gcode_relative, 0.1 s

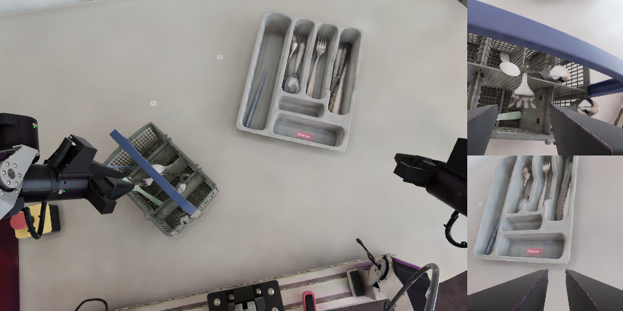R 226 -341 218, 64 10 -76, -27 -90 -35, 15. L 290 188 191, 7 -55 -83, -71 -61 35, 43. Camera 147 -1 762, 26 -5 -96, -19 -98 0

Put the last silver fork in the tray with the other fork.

T1 G91 G1 X0.0 Y0.0 Z0.0 A0.0 B0.0 C0.0 S16.4
T2 G91 G1 X0.8 Y-0.9 Z-1.9 A0.0 B0.0 C0.0 S44.5
